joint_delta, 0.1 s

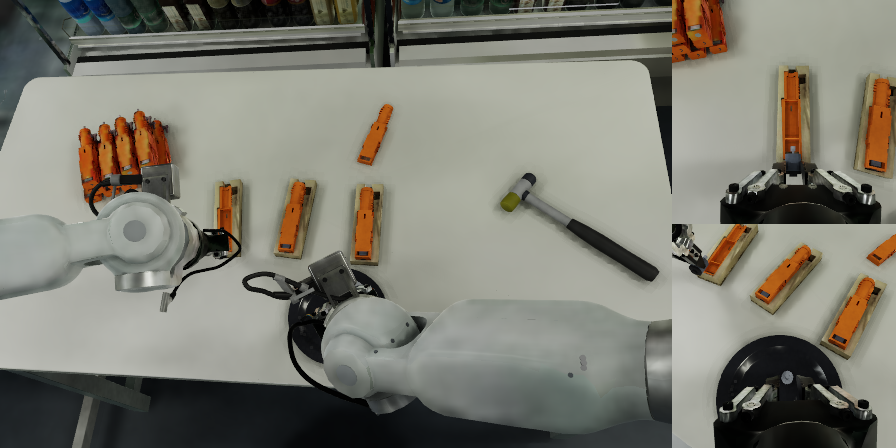R joints 30 41 -94 124 113 -16 44, 416 -81 47, 43 26 -86, 50 -87 -1, 20. L joints -21 -53 74 -104 -146 6 -69, 497 114 49, 34 5 -94, 13 -99 0, 18. Camera 154 -205 872, 42 15 -90, 6 -99 -13

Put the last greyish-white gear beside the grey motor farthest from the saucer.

R475525498466489515491499 L505491500537505516518485
